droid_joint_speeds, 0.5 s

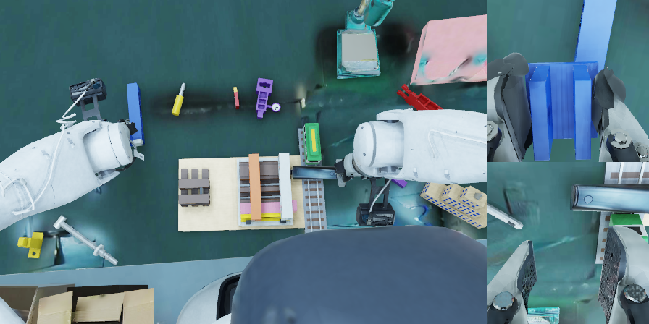R joints 39 -69 -68 -107 -103 -29 -19, 366 -202 141, 1 0 -100, 4 100 0, 40. L joints -14 -49 48 -87 -53 34 0, 524 321 116, 49 12 -86, 24 -97 0, 35. Camera 170 52 1050, 26 -2 -97, -7 -100 0

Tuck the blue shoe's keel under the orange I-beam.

[0.00, 0.00, 0.00, 0.00, 0.00, 0.00, 0.00, 0.67, -0.09, 0.02, 0.06, -0.24, 0.33, -0.11, -0.09, 1.00]
